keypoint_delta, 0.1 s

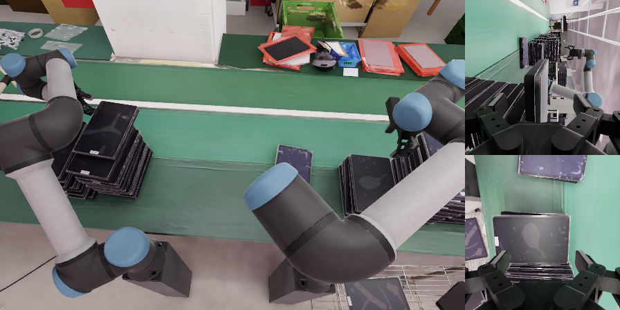R 508 667 475, 0 100 6, 11 -6 99, 85. L -538 758 718, 96 12 -24, 10 -99 -9, 85. Camera 1025, 0 84 54, 100 -1 0

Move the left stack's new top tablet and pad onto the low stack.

R500500500501500500500500500 L528526494491468503514479497
